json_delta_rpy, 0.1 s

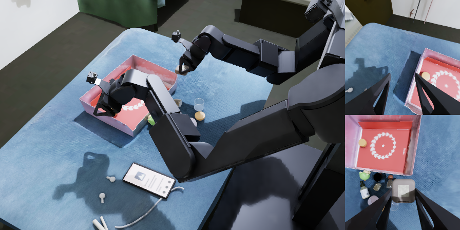R 479 -120 131, 45 12 -89, 6 -99 -11, 47. L 624 206 152, 66 24 -71, 34 -94 0, 54. Camera 75 741 928, 31 -59 -74, -88 -47 0

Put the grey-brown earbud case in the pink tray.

{"right": {"position": {"x": 25.7, "y": 13.8, "z": 0.2}, "rotation": {"roll": 0.8, "pitch": 1.5, "yaw": -2.8}, "grip": 0.35}, "left": {"grip": 0.55}}
